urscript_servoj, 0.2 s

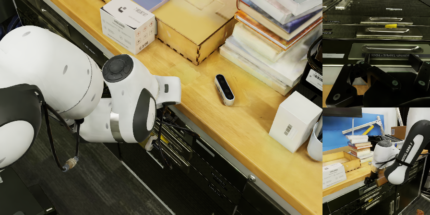R joints 10 19 -6 -134 -36 178 39, 598 95 249, 41 1 -91, -3 100 0, 88. Camera 174 -367 1168, 38 44 -81, 76 -65 0
servoj([0.1804, 0.3354, -0.0965, -2.3314, -0.6289, 3.1029, 0.6738])
rq_move(0)

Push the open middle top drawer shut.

servoj([0.1891, 0.2100, -0.0980, -2.4474, -0.6385, 3.0913, 0.6816])
rq_move(1)
